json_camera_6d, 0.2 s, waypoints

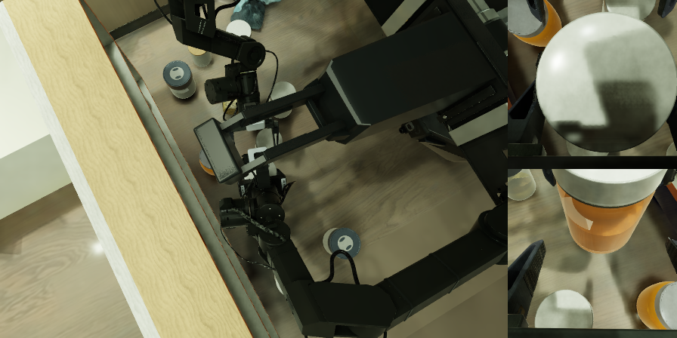R 4 -47 842, 13 93 35, -99 15 -3, 100. L 15 15 812, -9 -39 92, 99 -15 3, 81. Camera 1055, 0 -18 -98
{"right": {"position": [0.004, -0.047, 0.842], "rotation": [0.083, 0.337, -0.938, -0.988, 0.152, -0.032], "gripper": 0.100}, "left": {"position": [0.015, 0.015, 0.812], "rotation": [-0.130, -0.908, -0.399, 0.988, -0.153, 0.027], "gripper": 0.081}}

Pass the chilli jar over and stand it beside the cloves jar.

{"right": {"position": [0.005, -0.036, 0.847], "rotation": [0.082, 0.335, -0.939, -0.988, 0.152, -0.032], "gripper": 0.101}, "left": {"position": [0.016, 0.015, 0.812], "rotation": [-0.128, -0.908, -0.399, 0.988, -0.151, 0.027], "gripper": 0.059}}
